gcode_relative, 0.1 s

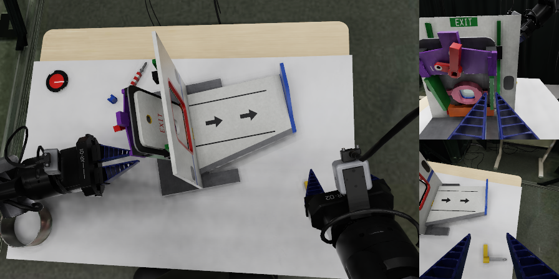R 244 -319 201, 72 19 -66, 26 -97 0, 58. L 269 45 147, 20 -97 13, -98 -20 0, 16. Camera 155 -203 856, 21 13 -97, 3 -99 -13

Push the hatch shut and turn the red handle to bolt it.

T1 G91 G1 X0.0 Y0.0 Z0.0 A0.0 B0.0 C0.0 S58.4
T2 G91 G1 X-0.2 Y2.8 Z-0.5 A0.0 B0.0 C0.0 S14.3
